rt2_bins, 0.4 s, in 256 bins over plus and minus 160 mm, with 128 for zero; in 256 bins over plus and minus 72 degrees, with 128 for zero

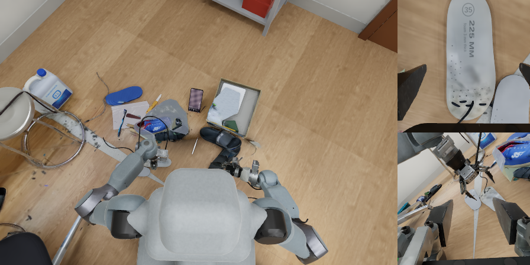R 246 -65 245, 23 96 -16, 74 -28 -62, 46. L 305 255 69, 1 -1 -100, -100 10 -1, 97. Camera 33 6 1496, 30 0 -95, 3 -100 1

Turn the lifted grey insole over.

0 128 128 129 128 128 128 139 129 128 118 128 129 128 9
